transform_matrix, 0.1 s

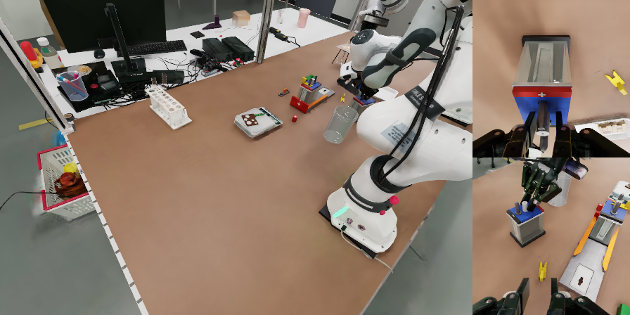R 460 -190 199, -36 65 -67, 84 54 7, 30. L 280 0 127, -16 -57 -80, 97 -24 -2, 27. Camera 4 1103 672, 47 -47 -75, -64 -76 8
right matrix: -0.411 0.837 -0.361 0.460 0.536 0.542 0.647 -0.190 0.737 0.073 -0.672 0.199; gripper: 0.030
left matrix: 0.180 0.971 -0.160 0.280 0.783 -0.240 -0.574 0.000 -0.595 -0.022 -0.803 0.127; gripper: 0.027

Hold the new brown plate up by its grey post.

right matrix: -0.411 0.837 -0.361 0.460 0.537 0.542 0.647 -0.190 0.737 0.072 -0.672 0.199; gripper: 0.031
left matrix: 0.191 0.969 -0.156 0.279 0.789 -0.246 -0.563 0.013 -0.584 -0.015 -0.812 0.131
